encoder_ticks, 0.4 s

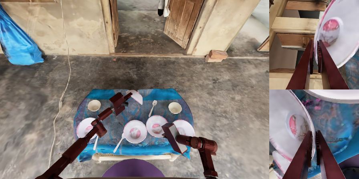R joints 87 -94 -86 -95 14 64 49, 380 -205 45, 40 25 -88, -76 -46 -47, 5. L joints 64 104 -73 -39 49 -33 51, 628 24 159, 70 -71 -2, -4 -1 -100, 5. Base. Camera 105 -1 904, 61 -1 -79, 0 -100 1
3039,974,1071,970,2211,2776,2608,5,2772,3227,1221,1601,2604,1674,2630,5,0,0,2048

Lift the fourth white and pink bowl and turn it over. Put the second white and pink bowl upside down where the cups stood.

3039,974,1071,970,2211,2776,2608,0,2757,3234,1206,1635,2601,1651,2673,0,0,0,2048
